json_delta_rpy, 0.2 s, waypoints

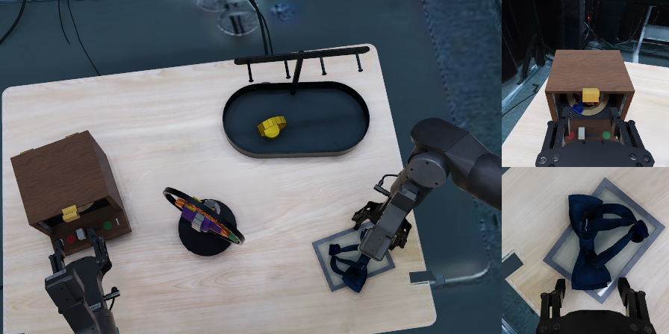R 297 -264 26, -26 22 -94, 63 78 1, 67. L 332 266 157, 94 23 -26, 24 -97 0, 48. Camera 120 -1 1121, 30 -4 -95, -13 -99 0

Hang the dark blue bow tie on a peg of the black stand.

{"right": {"position": {"x": -2.1, "y": 0.0, "z": -5.9}, "rotation": {"roll": -0.2, "pitch": 0.1, "yaw": -0.1}, "grip": 0.94}, "left": {"position": {"x": 0.3, "y": -0.3, "z": -0.2}}}
